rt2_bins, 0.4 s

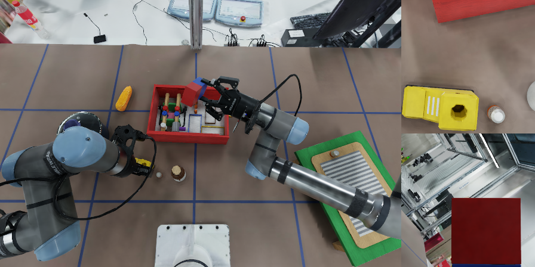R 517 -30 305, 42 90 9, 50 -31 81, 50. L 300 181 137, 1 -9 -100, -26 -96 9, 63. Camera 188 -20 788, 36 -1 -93, 0 -100 1

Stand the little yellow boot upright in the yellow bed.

0 128 128 128 128 128 128 225 127 130 127 130 128 126 72
